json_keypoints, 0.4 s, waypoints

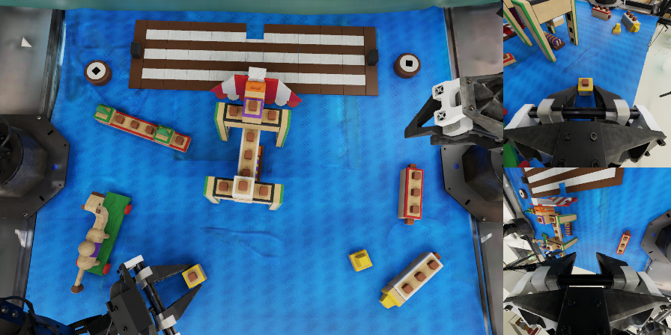R 4 -229 234, 0 45 -89, -5 -89 -45, 45. L -209 120 25, 42 -75 -51, -86 -50 2, 31. Camera -138 9 678, 20 0 -98, 1 -100 0
{"right": {"points": [3.5, -282.4, 341.6, 5.4, -199.4, 249.0, 2.3, -257.8, 219.7]}, "left": {"points": [-259.8, 209.9, 86.3, -230.7, 107.4, 25.6, -186.9, 132.8, 24.7]}}

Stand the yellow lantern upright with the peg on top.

{"right": {"points": [3.5, -282.5, 341.5, 5.4, -199.2, 249.0, 2.4, -258.1, 219.4]}, "left": {"points": [-256.5, 210.7, 83.0, -238.6, 101.5, 21.9, -170.0, 141.6, 22.0]}}
